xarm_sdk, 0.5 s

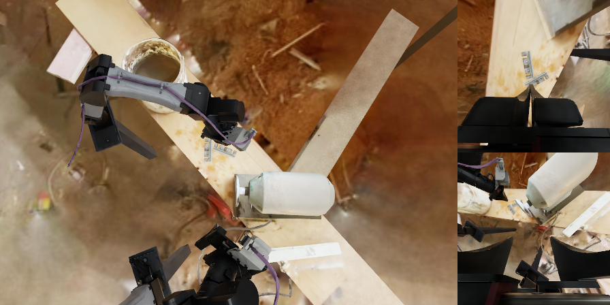R 301 -230 299, 57 50 -65, 47 -85 -23, 87. L 371 57 87, 15 -44 -89, -78 -61 17, 0. Camera 325 -154 1006, 7 17 -98, 93 -36 0
right.set_servo_cartesian([301.3, -229.7, 299.5, -160.5, -46.1, 14.8])
right.set_gripper_position(850)
left.set_servo_cartesian([370.8, 56.6, 86.9, 169.0, -25.5, -47.3])
left.set_gripper_position(0)

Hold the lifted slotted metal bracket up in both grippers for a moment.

right.set_servo_cartesian([303.4, -229.0, 301.9, -160.3, -46.9, 15.1])
left.set_servo_cartesian([378.4, 64.0, 69.8, 173.8, -18.3, -42.6])
left.set_gripper_position(470)
